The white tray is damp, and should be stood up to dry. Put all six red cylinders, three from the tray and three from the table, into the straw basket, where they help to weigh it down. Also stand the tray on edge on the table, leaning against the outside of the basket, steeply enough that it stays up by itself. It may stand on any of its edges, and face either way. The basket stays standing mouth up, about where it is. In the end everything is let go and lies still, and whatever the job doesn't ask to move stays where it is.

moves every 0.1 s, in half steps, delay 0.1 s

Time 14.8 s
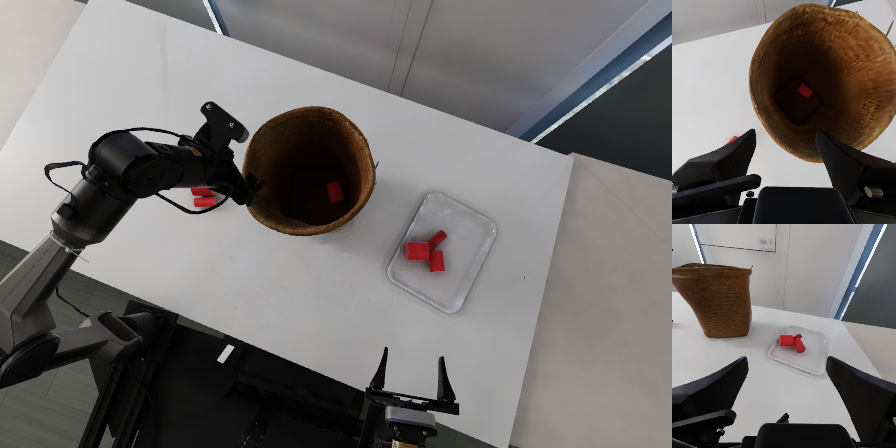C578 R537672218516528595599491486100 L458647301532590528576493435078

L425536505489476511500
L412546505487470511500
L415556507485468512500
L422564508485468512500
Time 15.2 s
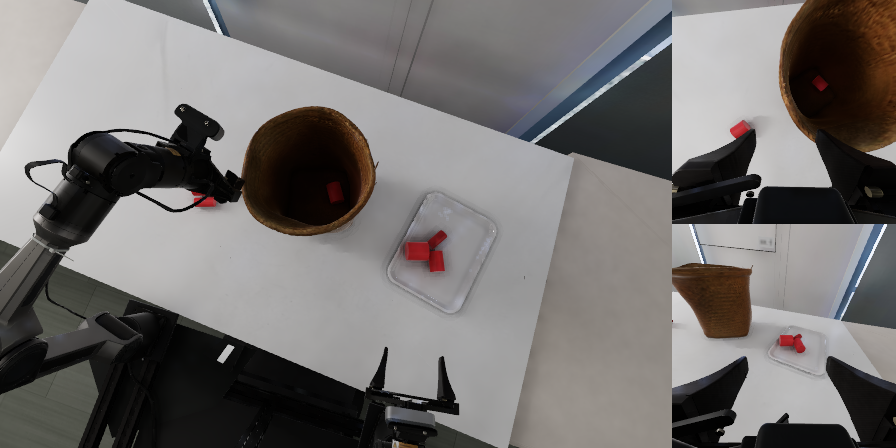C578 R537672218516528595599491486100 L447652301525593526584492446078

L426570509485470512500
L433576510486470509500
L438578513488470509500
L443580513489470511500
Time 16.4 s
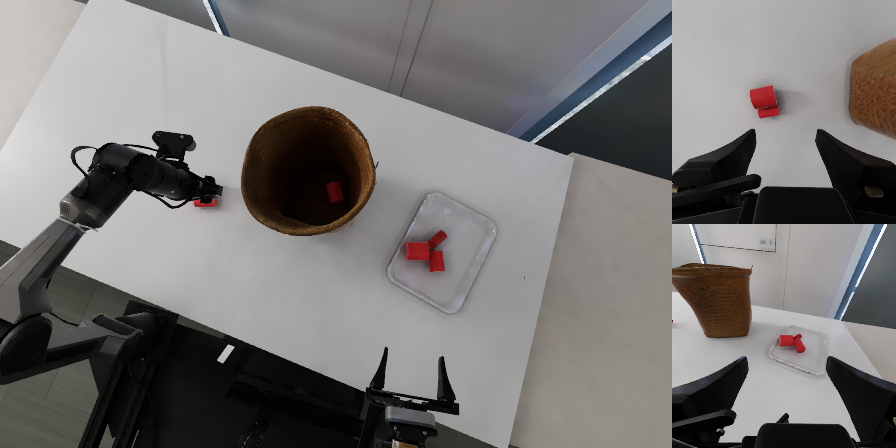C578 R537672218516528595599491486100 L425681302506599513599496484078

L465564505492482507500
L474546504494488507500
L478540504496490506500
L482538503496490506500
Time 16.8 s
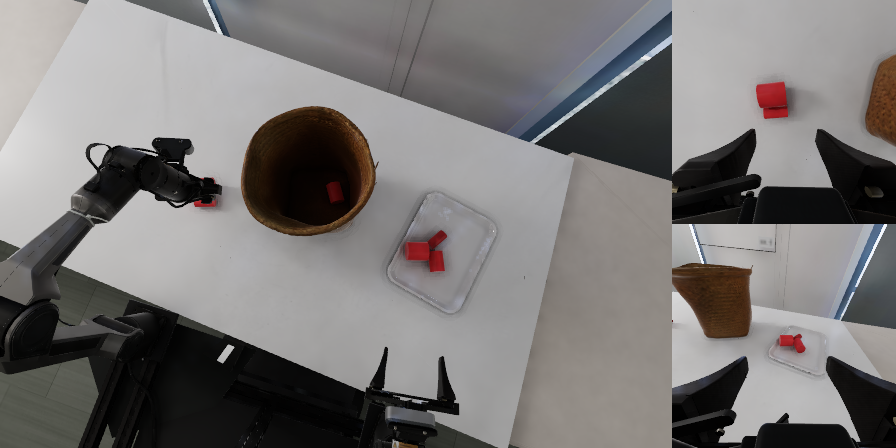C578 R537672218516528595599491486100 L421688302503600509600497492078

L482538503496490506500
L481536501496490506500
L483534500496492506500
L483534500496492506500
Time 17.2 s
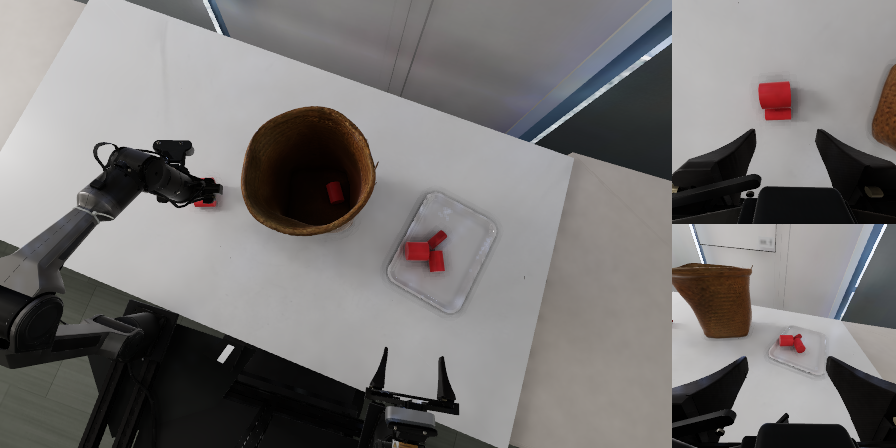C578 R537672218516528595599491486100 L420692302502600508600498497078

L483534500496492506500
L483532500496494506500
L485524501495496504500
L487520500
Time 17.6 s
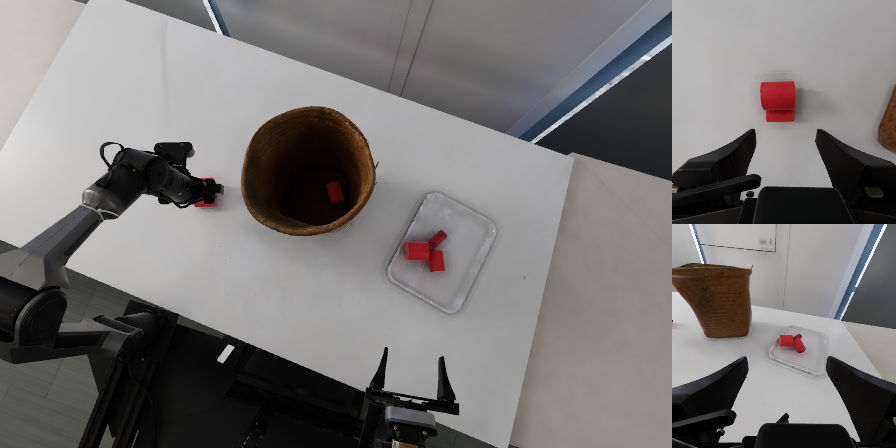C578 R537672218516528595599491486100 L419694302501600507600499499078

L489516500
L489514500
L489514500
L491514499
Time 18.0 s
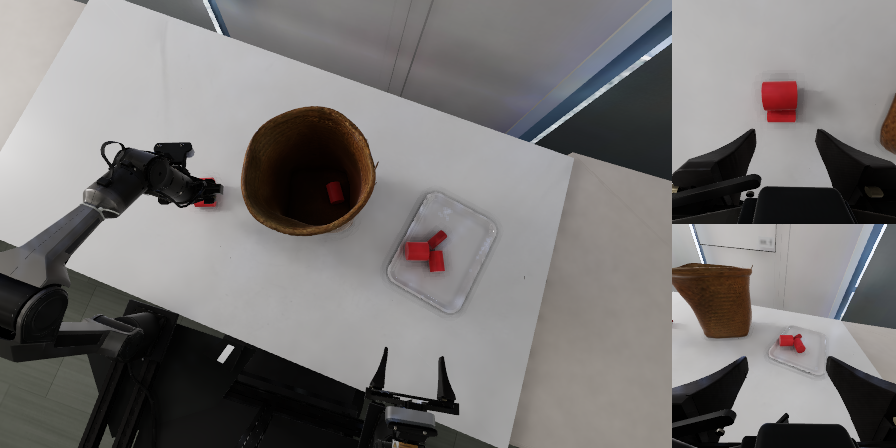C578 R537672218516528595599491486100 L419695302501600506600499500078

L494512500
L494508500
L496504500
hold
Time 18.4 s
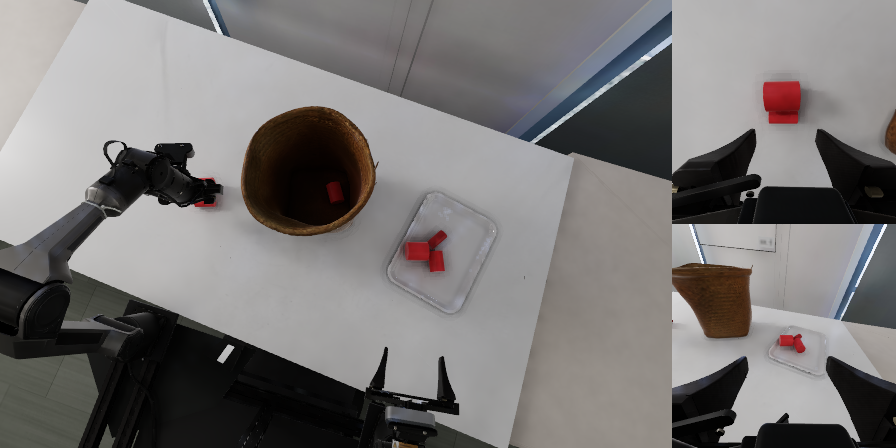C578 R537672218516528595599491486100 L418696302500600505600500500078

hold
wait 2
L498522501
L499538503
L499542503
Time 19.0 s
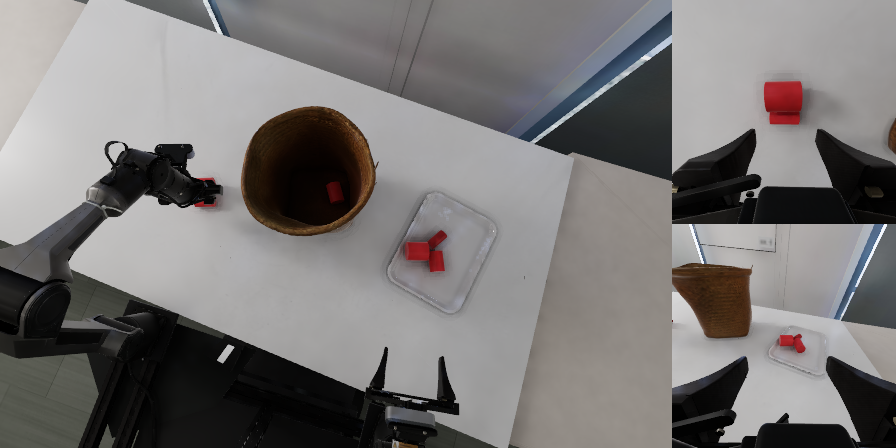C578 R537672218516528595599491486100 L417699302499600505600501500078

L499538503
L500530504
L501526504
L501522502
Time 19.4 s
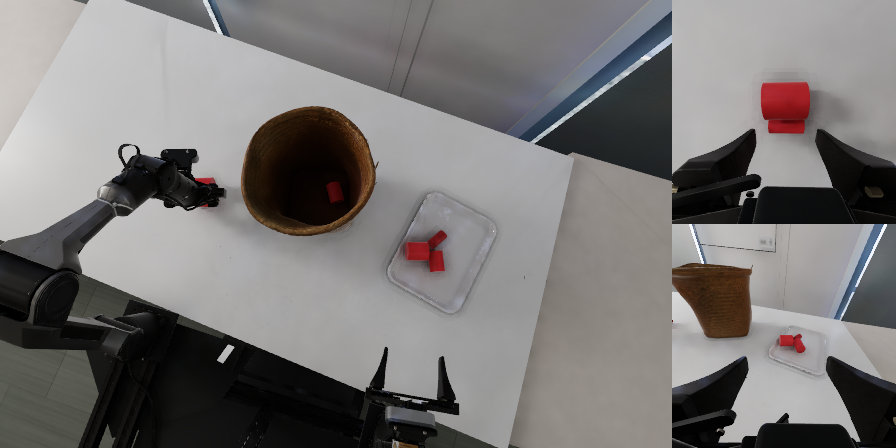C578 R537672218516528595599491486100 L417705302499600505600501500078

L501518502
L503518501
L503518501502500499500
L503516501
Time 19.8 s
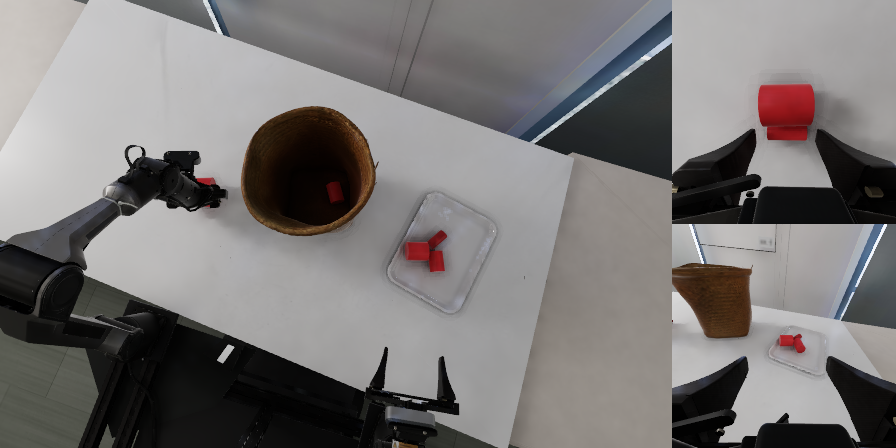C578 R537672218516528595599491486100 L417708303499600505600501500078

L503512501
L503508501
L504504499500500500460
L504502499500500500460
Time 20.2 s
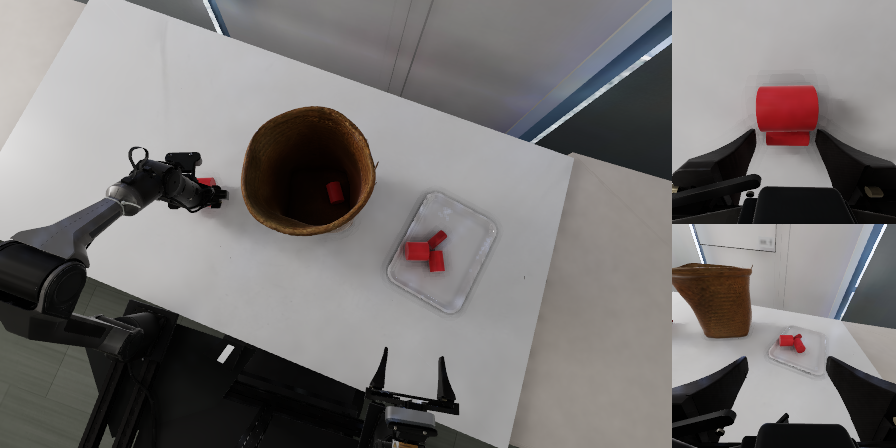C578 R537672218516528595599491486100 L417710303499600506600501501071

L503500497500500500471
L502500499500500500488
L502500499499500498488
L501500497499500498488
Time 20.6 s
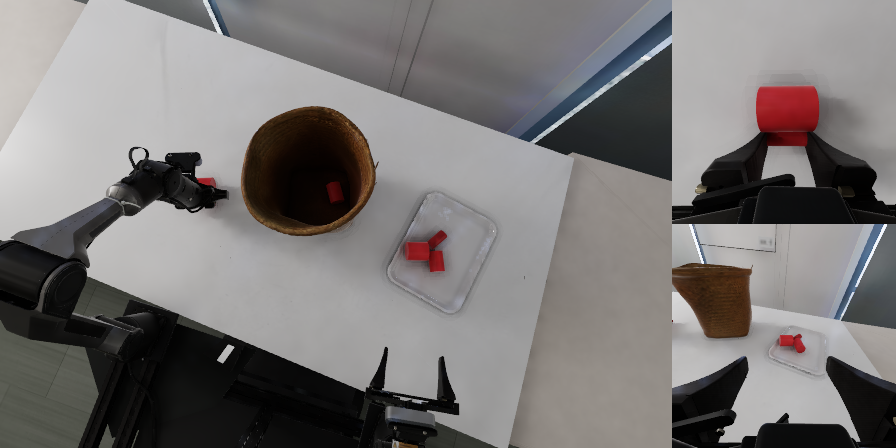C578 R537672218516528595599491486100 L417710303499600506600501501048

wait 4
L501472497
L499444498
L511406496504504500490
L523376498509510501490
L537362501515516501490
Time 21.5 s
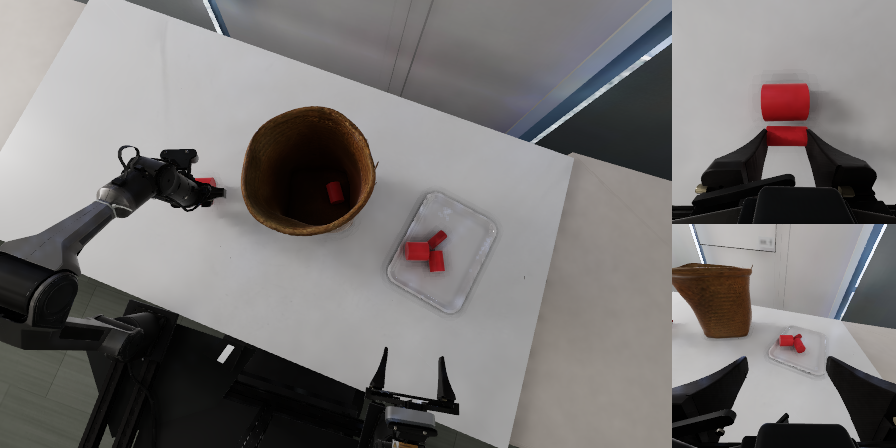C578 R537672218516528595599491486100 L418702303500600508600500500048

L547360499518522502490
L551364500520524501490
L551366498520526503490
L552366497522526502490
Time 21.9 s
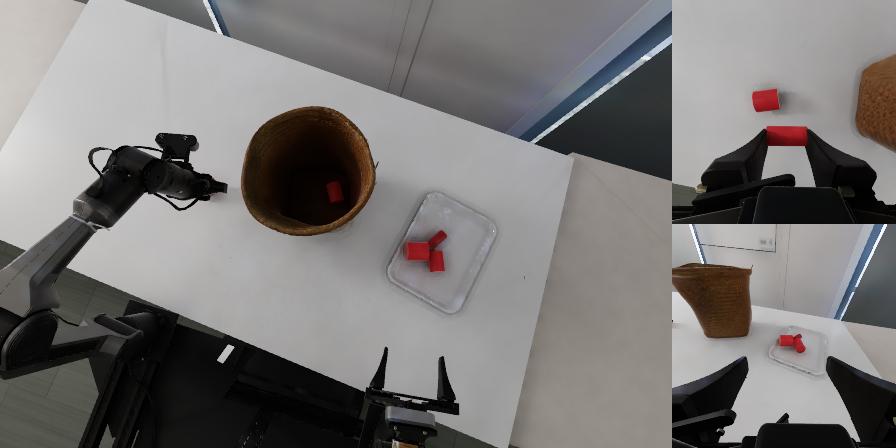C578 R537672218516528595599491486100 L426681303503598517599500488048

L554366497523528504490
L562368496525530503490
L568374494527530503490
L583390492527530503490
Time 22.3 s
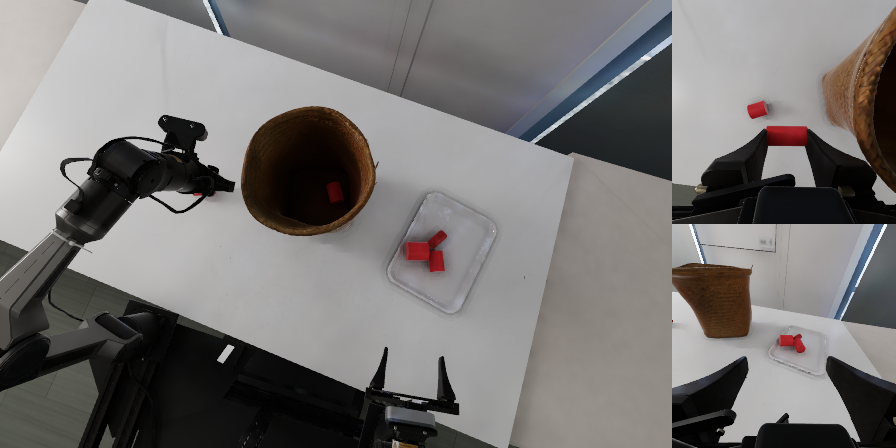C578 R537672218516528595599491486100 L437661303506596528596503472048

L596404494525530503490
L596438498521528505490
L591470502515522507490
L583490505512520510490
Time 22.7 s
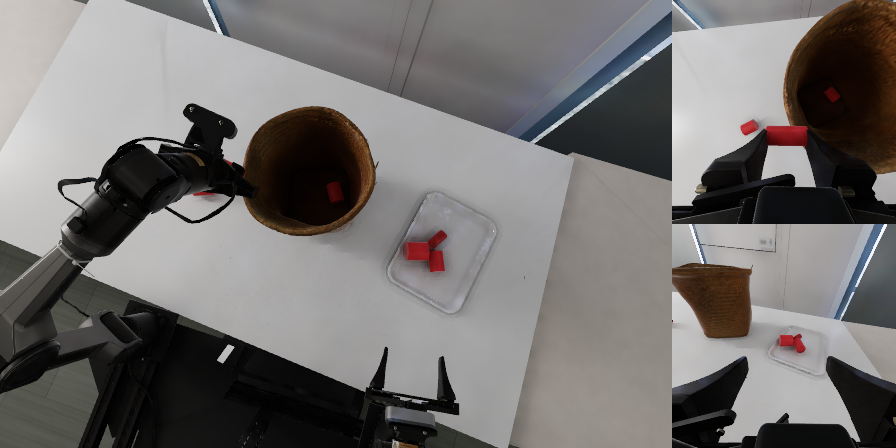C578 R537672218516528595599491486100 L454647302512591539589508455048

L578508509511516511490
L573520511509516512490
L570530514507514512490
L561542520507512512490
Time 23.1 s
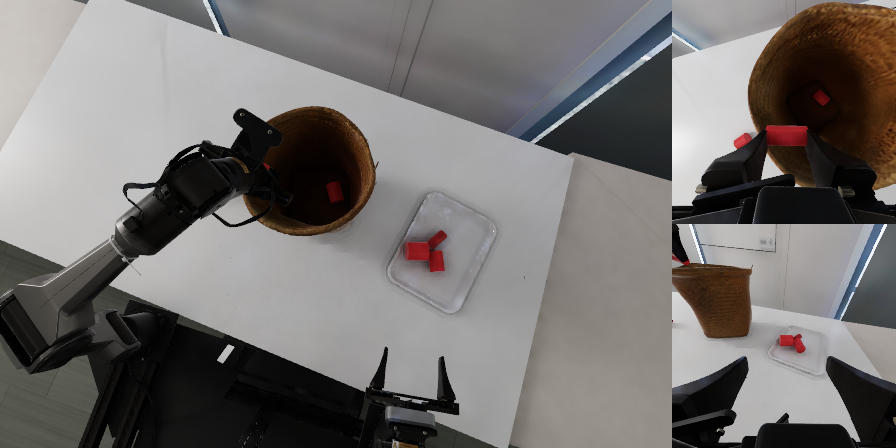C578 R537672218516528595599491486100 L468651303511590542583515446048

L554550524507512512490
L550554526507512512490
L545558528507512512490
L538560528507512512490
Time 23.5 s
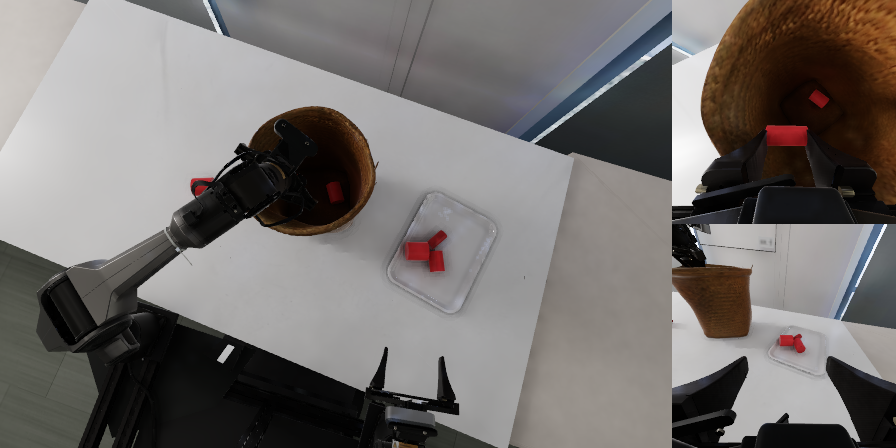C578 R537672218516528595599491486100 L476662305506591541577521440048

L535564530505512513490
L530566527504512511490
L527568526504512511490
L524570523504512511490
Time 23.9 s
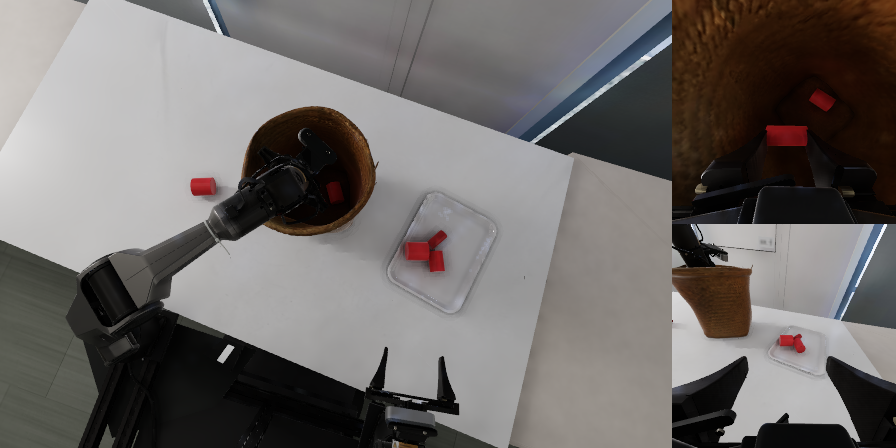C578 R537672218516528595599491486100 L481676308502592540571527435048

L515544518504508509490
L511546517504508509490
L509554518504508509490
L511562524504510509490
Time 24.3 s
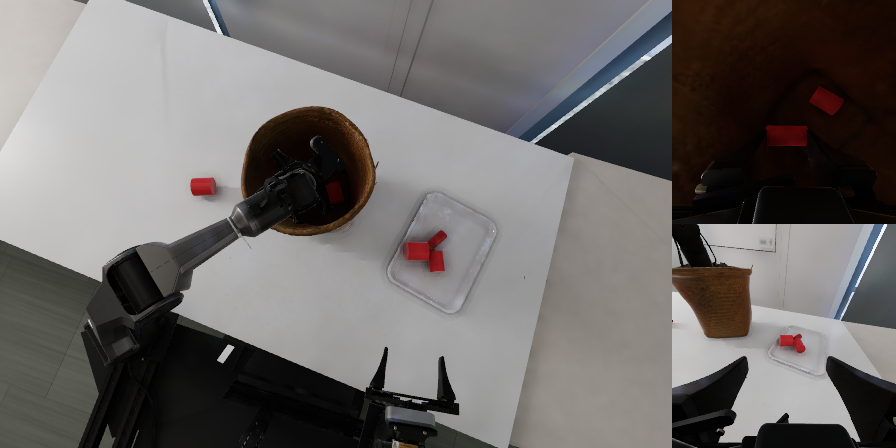C578 R537672218516528595599491486100 L483687310498592539566531432048

L507544519503508507490
L504540518503506507490
L501532519504504505490
L501532521504504505490
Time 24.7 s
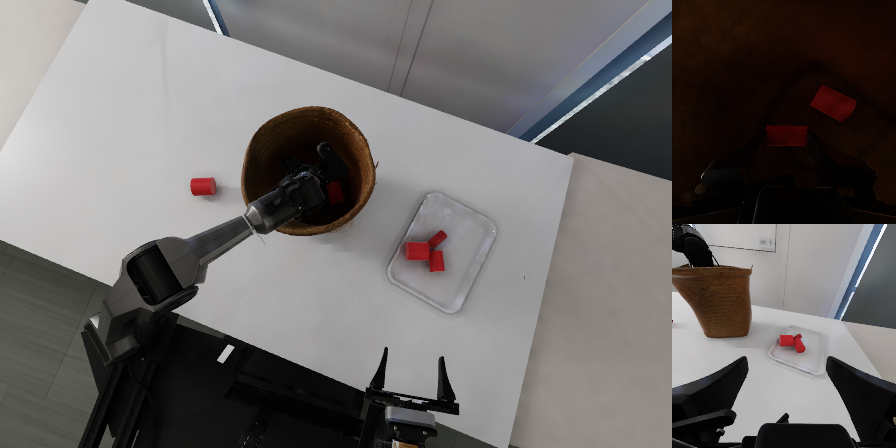C578 R537672218516528595599491486100 L483697312495592539562534429048

L501528521504504505490
L498516518503504503490
L498510518
L499504520504502500490
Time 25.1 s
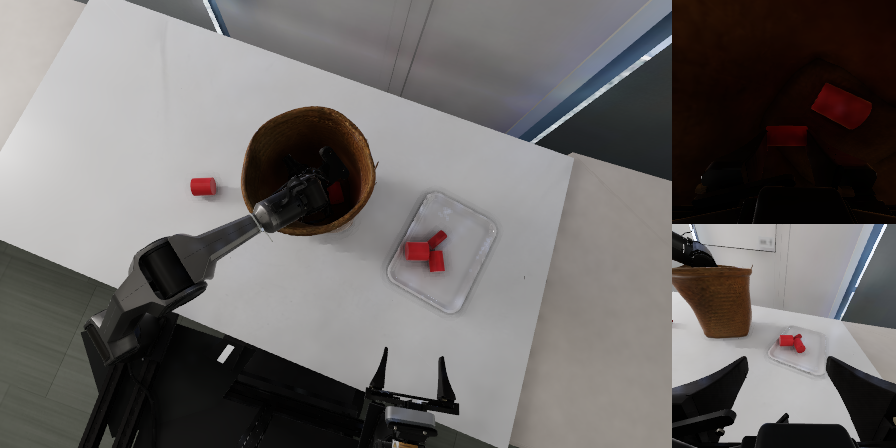C578 R537672218516528595599491486100 L483703313493592539559535427048

L498508518
L496510519503502503490
L498508518
L498502518
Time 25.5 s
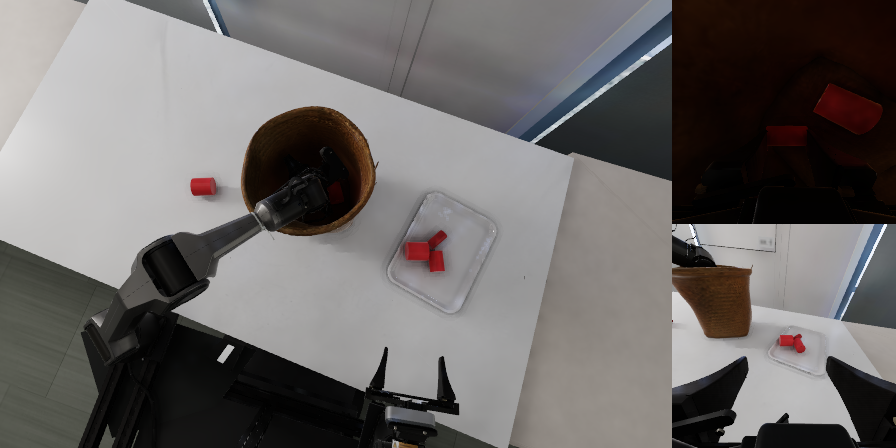C578 R537672218516528595599491486100 L483705314493592539558535427048

L500498517
L502496516
L501494515504500500515
L501492515504500500515
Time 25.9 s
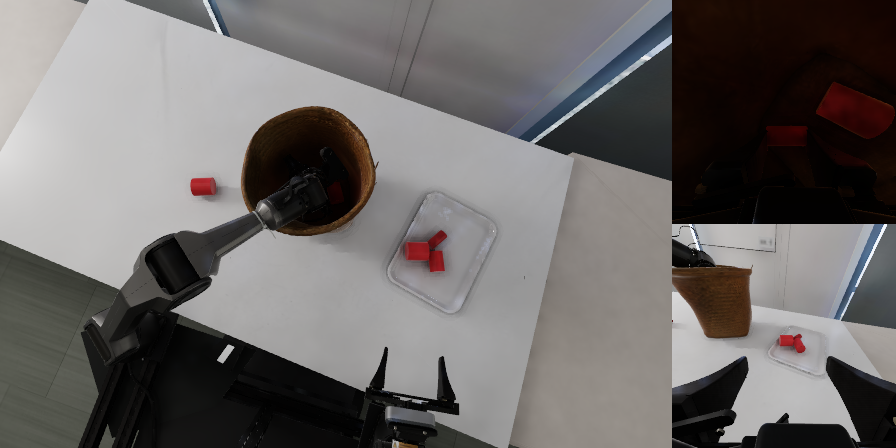C578 R537672218516528595599491486100 L483707315492592538557536426051

L500490513504500500511
L500488513
L500486513
L502486512
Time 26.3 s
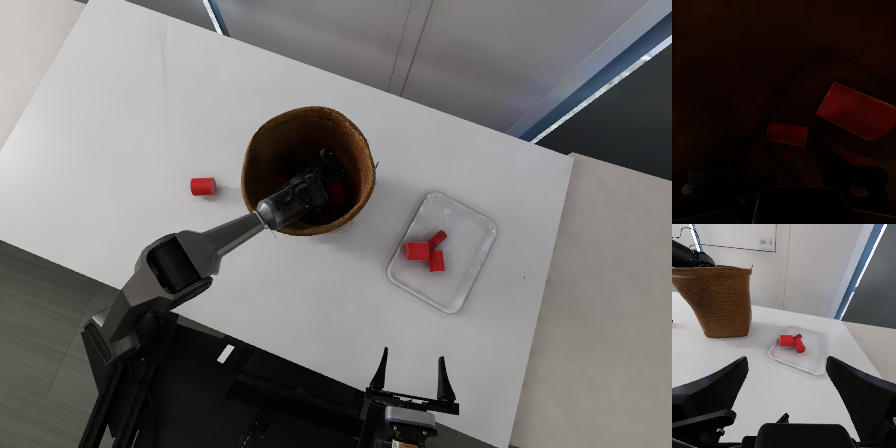C578 R537672218516528595599491486100 L483707315492592539557536426062

L500490511
L498494505
L496498501
hold
